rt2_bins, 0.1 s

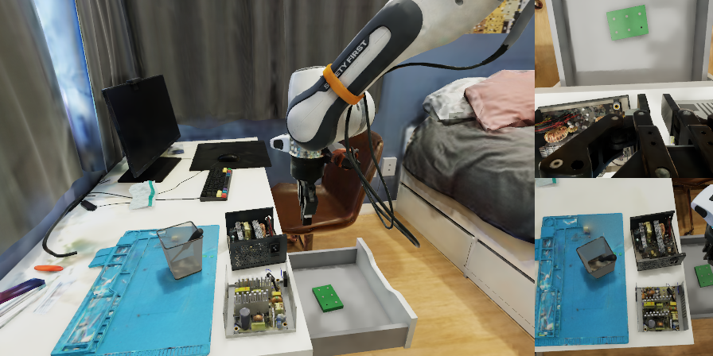R 538 105 149, 0 -2 -100, -93 38 -1, 15. Camera -1 456 535, 83 -38 -40, -43 -90 -2

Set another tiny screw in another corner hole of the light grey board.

0 127 120 122 128 128 128 211
